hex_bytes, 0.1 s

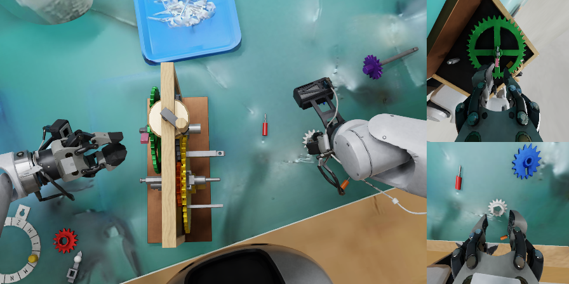R 223 892 170, -10 96 24, 93 1 37, 44. L -175 796 143, 91 22 34, -9 -72 69, 17. Camera 946, 0 98 18, 100 0 0

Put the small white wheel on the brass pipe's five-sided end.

8027FF808800800800A0D800800800800800800DC3
